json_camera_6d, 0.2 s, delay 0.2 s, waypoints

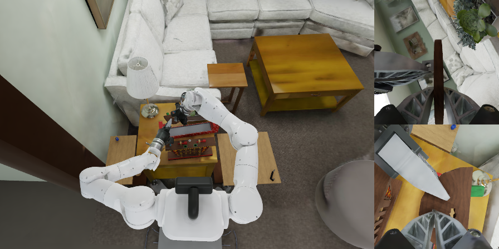R -67 -33 1251, -42 36 83, -35 -91 22, 5. L -112 -25 1253, 36 -80 49, -43 33 84, 10. Camera 1389, -1 -50 -87
{"right": {"position": [-0.067, -0.033, 1.251], "rotation": [-0.839, 0.199, -0.506, -0.349, -0.910, 0.222], "gripper": 0.005}, "left": {"position": [-0.112, -0.025, 1.253], "rotation": [0.831, 0.509, 0.225, -0.428, 0.325, 0.843], "gripper": 0.010}}

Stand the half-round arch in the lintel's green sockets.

{"right": {"position": [-0.068, -0.033, 1.251], "rotation": [-0.837, 0.196, -0.511, -0.348, -0.912, 0.219], "gripper": 0.017}, "left": {"position": [-0.113, -0.026, 1.253], "rotation": [0.833, 0.505, 0.225, -0.427, 0.329, 0.842], "gripper": 0.000}}
